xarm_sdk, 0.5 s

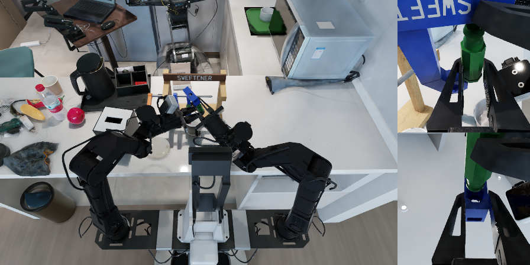R 304 27 354, 73 61 29, -52 78 -35, 21. L 318 19 297, 37 -92 10, -93 -37 -1, 18. Camera -172 32 904, 55 -2 -84, -1 -100 1
right.set_servo_cartesian([303.8, 27.3, 353.6, -50.2, 62.9, -13.5])
right.set_gripper_position(174)
left.set_servo_cartesian([317.5, 19.1, 297.4, -5.6, -84.0, 117.5])
left.set_gripper_position(151)

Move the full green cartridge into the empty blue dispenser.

right.set_servo_cartesian([304.9, 26.2, 352.8, -50.2, 63.1, -13.8])
right.set_gripper_position(0)
left.set_servo_cartesian([317.0, 20.6, 300.8, -8.5, -82.9, 121.1])
left.set_gripper_position(0)
